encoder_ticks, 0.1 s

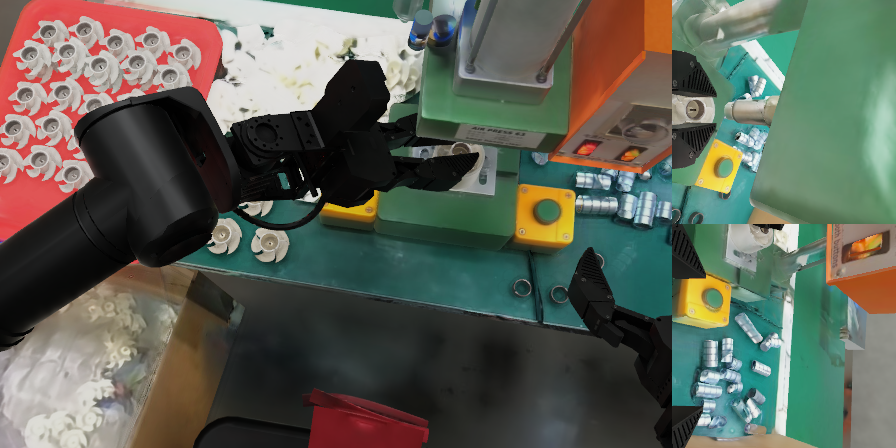R joints 30 -25 -17 -159 -56 62 -28, 381 -231 138, 82 13 -56, 14 -99 -2, 108. L joints -30 40 -40 -119 43 47 -13, 465 -39 127, 43 -76 -49, -87 -49 0, 25. Camera 157 41 770, 30 5 -95, 17 -98 0
2394,1762,1859,244,1413,2754,1731,108,1708,2502,1595,690,2533,2579,1905,25

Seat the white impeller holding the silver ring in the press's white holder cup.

2394,1762,1859,244,1413,2754,1731,104,1709,2503,1595,691,2533,2579,1905,0
